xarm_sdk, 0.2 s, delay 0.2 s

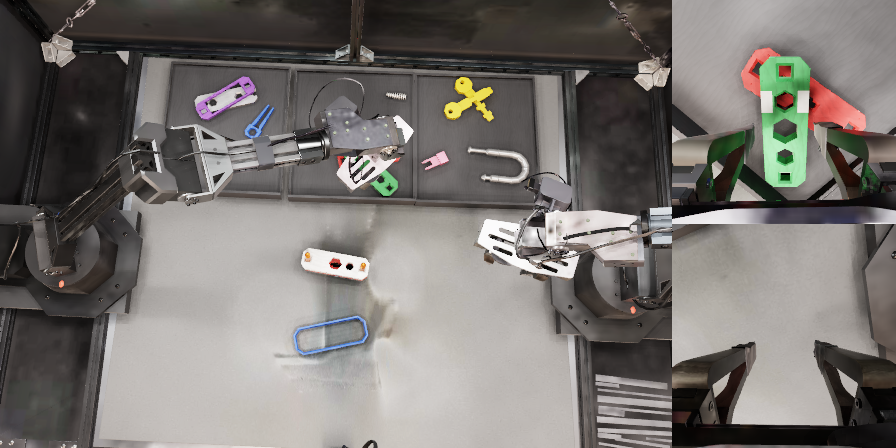R 12 -269 102, -1 0 -100, -32 -95 0, 49. L 191 -42 28, 10 3 -99, 73 -68 6, 49. Camera -164 10 1061, 23 1 -97, 5 -100 0
right.set_servo_cartesian([11.6, -268.7, 102.3, -179.9, 0.5, -18.6])
right.set_gripper_position(802)
left.set_servo_cartesian([191.2, -41.7, 28.0, 176.8, -5.3, 47.4])
left.set_gripper_position(804)

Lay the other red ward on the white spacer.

right.set_servo_cartesian([11.5, -268.6, 102.4, -179.8, 0.5, -18.6])
right.set_gripper_position(810)
left.set_servo_cartesian([191.3, -41.2, 26.6, 176.8, -5.5, 47.6])
left.set_gripper_position(130)
